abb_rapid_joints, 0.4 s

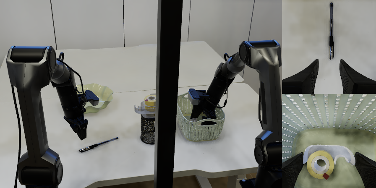R joints 1 120 -71 30 50 -109, 365 -203 27, -3 40 -92, 100 2 -2, 93. L joints -11 94 -52 -10 45 62, 290 226 76, 8 -16 -98, -91 -41 -1, 39. Camera -709 145 737, 88 -11 -47, -12 -99 0
T_ROB_R: MoveAbsJ [1.4,120.2,-71.3,30.3,50.5,-109.0], vmax, fine, tool0;
T_ROB_R: g_MoveTo 93.0;
T_ROB_L: MoveAbsJ [-11.1,93.8,-51.5,-9.6,44.6,61.9], vmax, fine, tool0;
T_ROB_L: g_MoveTo 39.0;

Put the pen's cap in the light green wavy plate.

T_ROB_R: MoveAbsJ [1.6,118.6,-73.3,29.1,53.2,-107.1], vmax, fine, tool0;
T_ROB_R: g_MoveTo 82.0;
T_ROB_L: g_MoveTo 37.9;
